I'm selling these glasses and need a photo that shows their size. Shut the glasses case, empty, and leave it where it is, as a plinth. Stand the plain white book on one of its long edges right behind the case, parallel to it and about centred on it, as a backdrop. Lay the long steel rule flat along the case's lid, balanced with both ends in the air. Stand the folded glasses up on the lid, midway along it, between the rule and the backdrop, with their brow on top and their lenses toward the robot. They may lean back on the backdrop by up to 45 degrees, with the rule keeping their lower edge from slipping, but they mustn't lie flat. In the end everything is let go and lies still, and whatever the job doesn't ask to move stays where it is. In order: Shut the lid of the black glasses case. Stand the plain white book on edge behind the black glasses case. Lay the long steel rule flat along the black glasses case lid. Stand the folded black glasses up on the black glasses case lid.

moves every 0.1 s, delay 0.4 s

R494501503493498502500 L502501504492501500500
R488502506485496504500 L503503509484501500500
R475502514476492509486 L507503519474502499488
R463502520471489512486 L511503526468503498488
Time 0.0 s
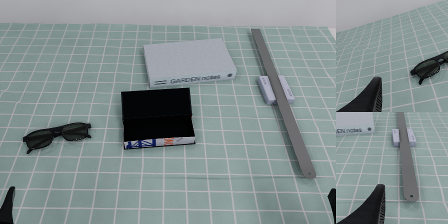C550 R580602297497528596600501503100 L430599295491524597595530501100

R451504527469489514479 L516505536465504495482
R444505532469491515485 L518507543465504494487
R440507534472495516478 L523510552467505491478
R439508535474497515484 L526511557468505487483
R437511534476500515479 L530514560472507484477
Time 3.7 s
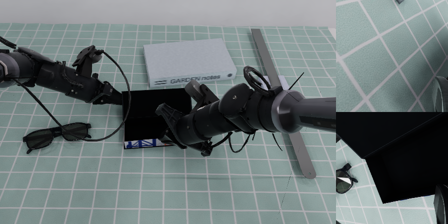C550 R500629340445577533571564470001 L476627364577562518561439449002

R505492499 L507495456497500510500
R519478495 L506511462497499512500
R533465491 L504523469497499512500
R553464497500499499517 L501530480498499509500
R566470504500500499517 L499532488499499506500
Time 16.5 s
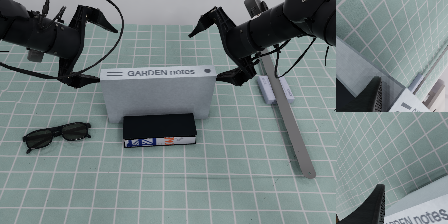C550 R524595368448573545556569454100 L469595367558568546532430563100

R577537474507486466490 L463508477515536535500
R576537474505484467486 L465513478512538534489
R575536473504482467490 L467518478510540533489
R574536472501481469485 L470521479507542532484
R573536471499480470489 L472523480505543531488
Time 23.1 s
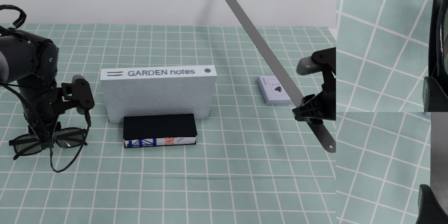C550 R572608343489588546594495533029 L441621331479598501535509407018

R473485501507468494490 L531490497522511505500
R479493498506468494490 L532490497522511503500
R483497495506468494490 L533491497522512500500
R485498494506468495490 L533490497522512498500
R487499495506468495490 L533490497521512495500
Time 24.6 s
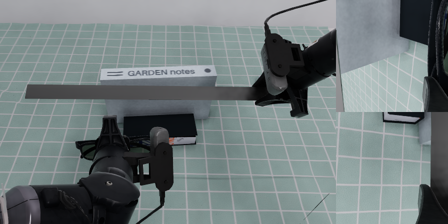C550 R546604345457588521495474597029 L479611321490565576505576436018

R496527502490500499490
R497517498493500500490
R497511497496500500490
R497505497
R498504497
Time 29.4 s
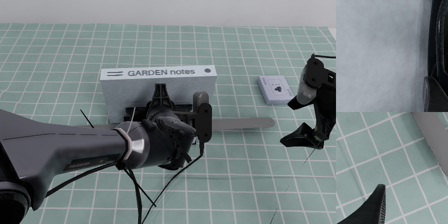C550 R566616340454586520539500592099 L498621350491564577504577436018

L500501504
L500501503
L500501502
hold
hold
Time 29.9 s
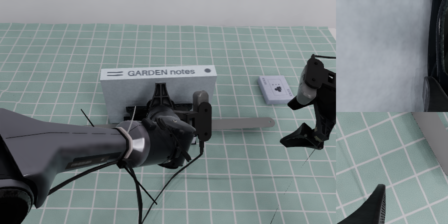C550 R566616340454586520539500592099 L498621351492563577504577437018

hold
L500501500501501500514
L500501500501501500510
hold
L499502498
L498501498
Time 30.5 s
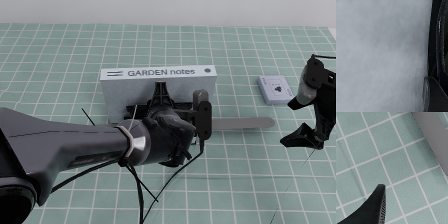C550 R566616340454586520539500592099 L498621352492563577504578437021

L499501498
L500496495
L501492491
L498484482500499500506
L497477474500499500506
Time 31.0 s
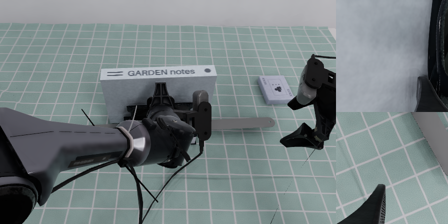C550 R566616340454586520540500592099 L498621352492563577504578437029

L479472466500500500524
L463471462500501501521
L445475467500502501528
L438481473500503501519
L434485477500504501527
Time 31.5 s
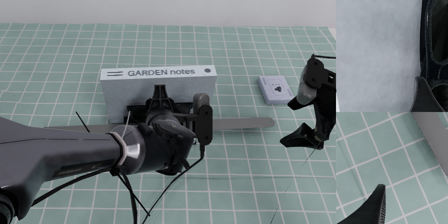C550 R566616340454586520540500592099 L497617346493563577504577437039

L434486479501505501519
L447488483501505501518
L459490487501505500510
L479494493501504500505
L492496497
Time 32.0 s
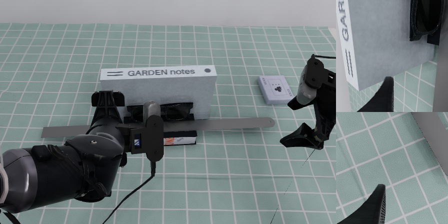C550 R566616340454586520540500592099 L473609333495564577502577436085

L499498499
L501498500
L500498500
L500498500
L500498500
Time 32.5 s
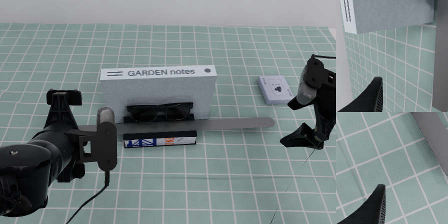C550 R566616340454586520540500592099 L460606329498563577499577437098

hold
hold
hold
hold
hold
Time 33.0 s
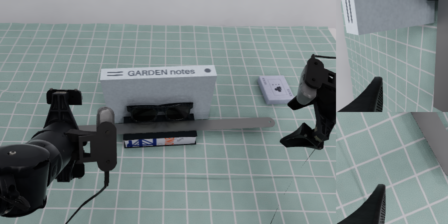C550 R566616340454586520540500592099 L460606329499563578499578437098

hold
hold
hold
hold
hold
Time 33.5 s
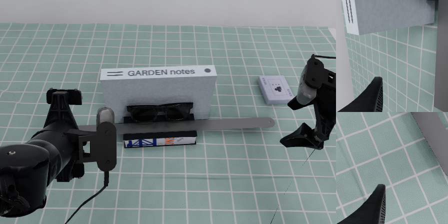C550 R566616340454586520540500592099 L460605329499563578499578437098

hold
hold
hold
hold
hold
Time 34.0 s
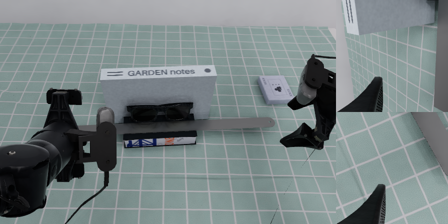C550 R566616340454586520540500592099 L460605329499563578499578437098

done
